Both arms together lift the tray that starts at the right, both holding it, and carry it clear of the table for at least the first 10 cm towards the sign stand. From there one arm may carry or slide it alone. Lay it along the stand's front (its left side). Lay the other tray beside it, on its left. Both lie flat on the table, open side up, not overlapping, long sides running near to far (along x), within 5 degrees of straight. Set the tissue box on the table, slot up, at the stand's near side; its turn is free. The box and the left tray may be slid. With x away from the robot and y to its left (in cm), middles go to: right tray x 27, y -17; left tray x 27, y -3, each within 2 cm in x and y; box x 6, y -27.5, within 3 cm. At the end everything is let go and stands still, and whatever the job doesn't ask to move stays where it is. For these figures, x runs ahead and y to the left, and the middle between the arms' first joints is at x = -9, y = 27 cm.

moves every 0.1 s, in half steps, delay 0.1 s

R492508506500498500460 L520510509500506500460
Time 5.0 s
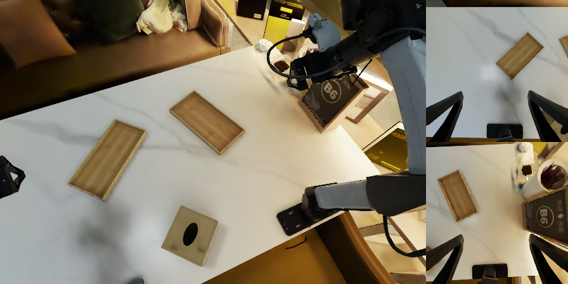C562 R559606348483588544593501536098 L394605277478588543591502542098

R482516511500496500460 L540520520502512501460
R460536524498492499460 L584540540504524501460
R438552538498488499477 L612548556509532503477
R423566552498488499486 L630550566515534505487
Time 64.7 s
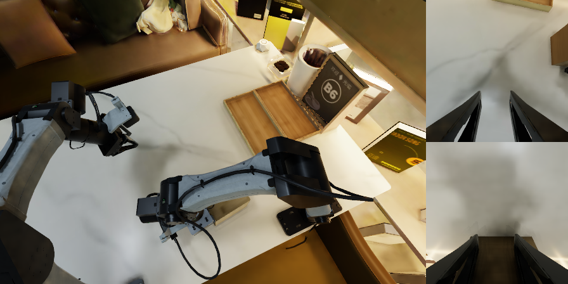C562 R495675280518598507452502588054 L440645325545584531559498420043

R586486574508510503500
R590486565508504501500
R594488560506502500500
R590490552506500500500
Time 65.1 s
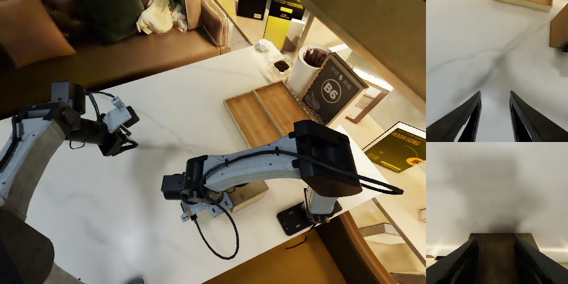C562 R509674289522597508456502590054 L440645325545584531559498420043

R589492548506502500500
R577492539506502500500
R567494532504504501500
R547496523504506501500
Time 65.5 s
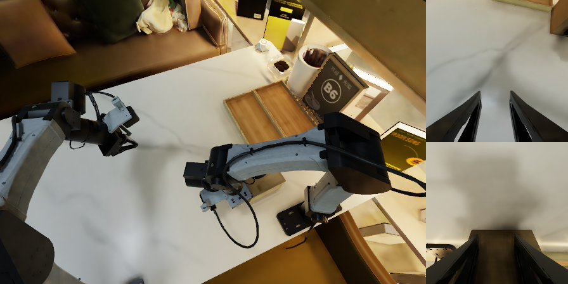C562 R521674294524597509458502590054 L440645325545584531559498420043

R536498517503506503500
R524498510503506503500
R520498509503504503500
R516496510503504503500
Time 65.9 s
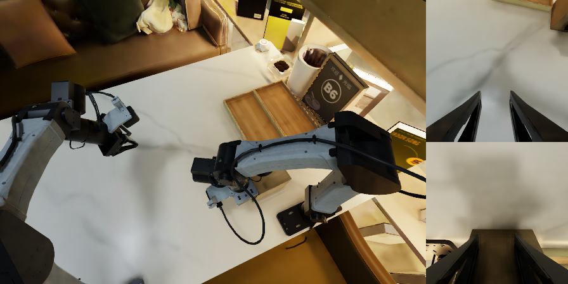C562 R524674295525597508459503591054 L440645325545584531559498420043

R516498508503504503500
R514498507503504503500
R514496507503504503500
R514498507503504503500
R514496507503504503500
R514498507503504503500
R514498507503504503500
R514498507503504503500
R514498507503504503500
R514498507503504503500
R512496508503504503500
R506498506
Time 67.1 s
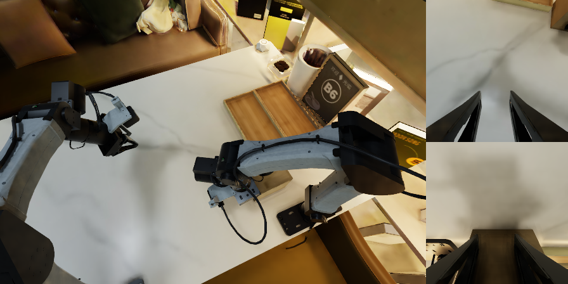C562 R526673296524597509460502591054 L440645325545584531559498420043

R502500505
hold
hold
R512500515503498499500
R524498527506494496500
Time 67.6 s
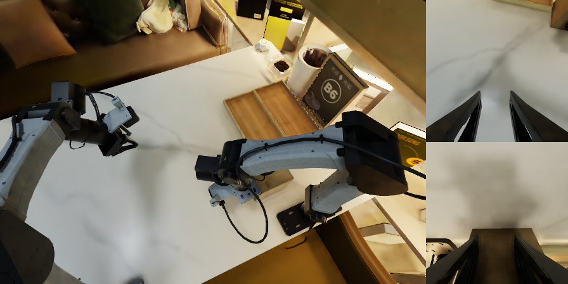C562 R526673297524597509460501592054 L440645325545584531559498420043

R544498545507496492500
R557496556506496489500
R572496555506494489500
R580496549506490489500
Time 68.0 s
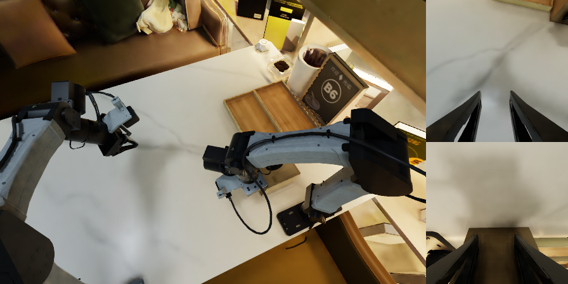C562 R534673305528595511462500593054 L440645325545584531559498420043

R584496540505484487500
R582496537505480487500
R582498537505478487500
R582498537504478489500
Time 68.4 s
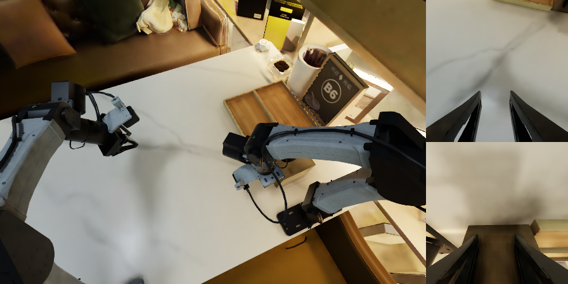C562 R549673310532594514459501591054 L440645325545584531559498420043

R581498541506478489500
R578498544506478489500
R578498548506480487500
R578498550507482486500
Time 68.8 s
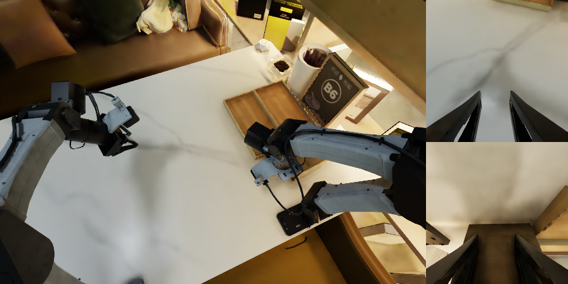C562 R563673315535592517455500589054 L440645325545584531559498420043

R578496555509484486500
R578496555510486484500
R580494557512490485500
R579494559512492485500
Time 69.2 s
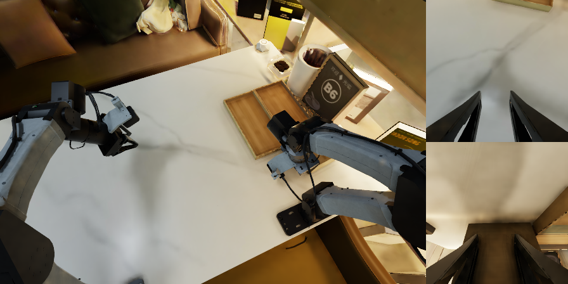C562 R577673322540590520456500590054 L440645325545584531559498420043

R582492558512496483500
R583490559514500484500
R581492553512506485500
R578496550509508486500
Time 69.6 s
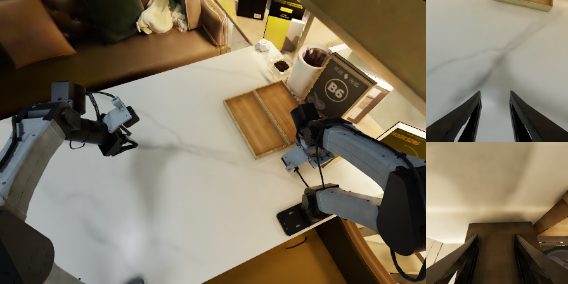C562 R591672326546587519462499592054 L440645325545584531559498420043

R565500544507512492500
R556500540506514494500
R539496535508512496500
R527492533508508496500
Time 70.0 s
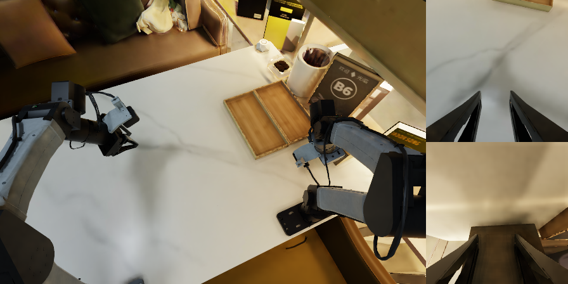C562 R600675327549586513470502596054 L440645325545584531559498420043

R507482530508504496500
R491476526508500496500
R468464520507500498500
R450452510
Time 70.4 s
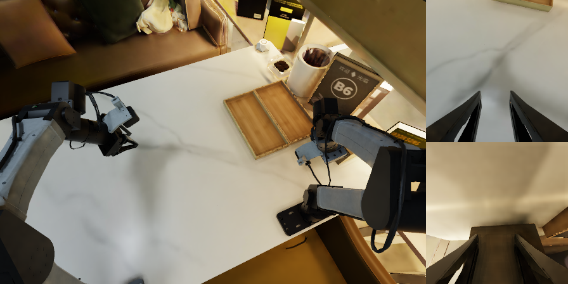C562 R600673329550585515471501596054 L440645325545584531559498420043

R438422502501508511500
R437396493495514521500
R439382487490518528500
R432390476484516535500
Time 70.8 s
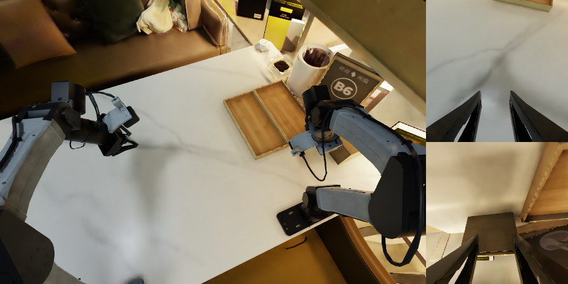C562 R591658334546587517473495596054 L440645325545584531559498420043

R440422465479512531500
R450450461478508526500
R464482464479506518500
R473496474483504513500
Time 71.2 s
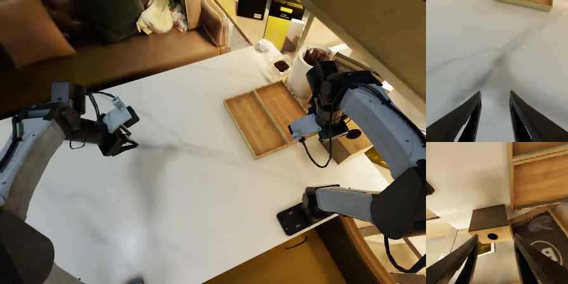C562 R585647331537592512478496597054 L440645325545584531559498420043

R480500485488502511500
R481498493491500507500
R482498498494500506500
R483498500495500507500
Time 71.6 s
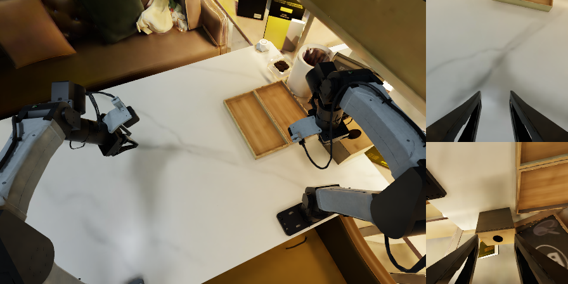C562 R585647329536593508478499598054 L440645325545584531559498420043

R484498503495500507500
R484496503495500507500
R484496503495500507500
R484496503495500507500
R484498503495500507500
R484498503495500507500
R487498502498500506500
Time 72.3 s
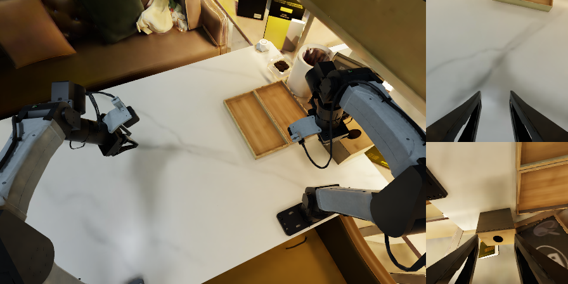C562 R584647329535593508478500598054 L440645325545584531559498420043

R487498500
R487498500
R489498501
R489498501
R489498501
R489498501
R489498501
R489498501
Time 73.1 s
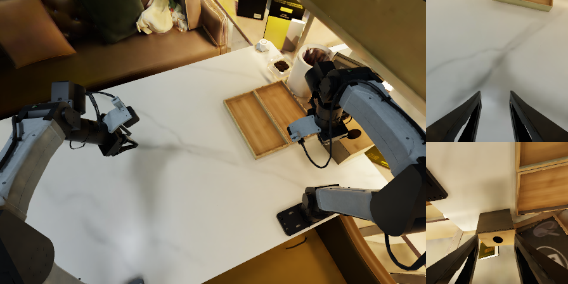C562 R584647329534594508479500598054 L440645325545584531559498420043

R493498502
hold
hold
hold
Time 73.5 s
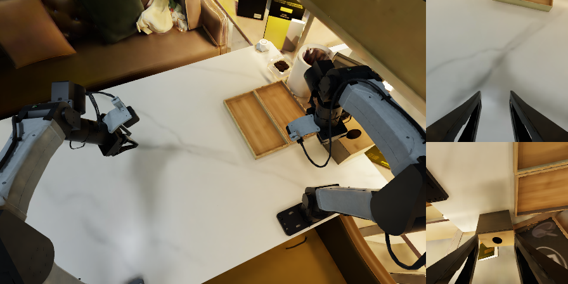C562 R583647329533594507478500598054 L440645325545584531559498420043

hold
hold
hold
hold
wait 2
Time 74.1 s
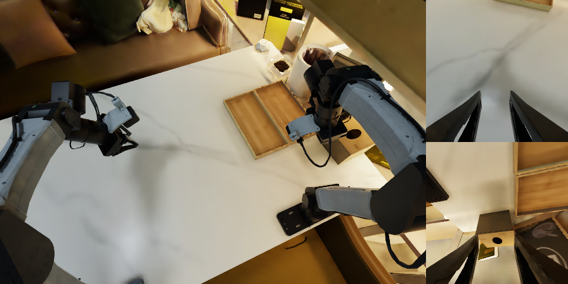C562 R583647329533594507479500598054 L440645325545584531559498420044

hold
hold
hold
hold
